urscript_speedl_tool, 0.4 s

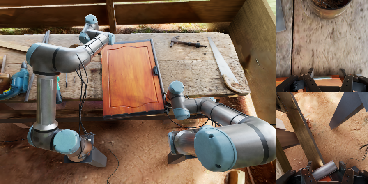R 213 1060 437, 0 100 0, -40 1 -92, 66. L -299 1055 943, 0 100 1, -6 -1 100, 66. Camera 1074, 1 88 47, 100 -1 0

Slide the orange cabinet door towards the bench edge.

speedl(in_tool([-0.044, 0.037, 0.000, 0.00, -0.01, 0.12]), a=5) # right
rq_move(64) # right
speedl(in_tool([-0.010, 0.045, 0.001, 0.01, 0.00, 0.13]), a=5) # left
rq_move(64) # left
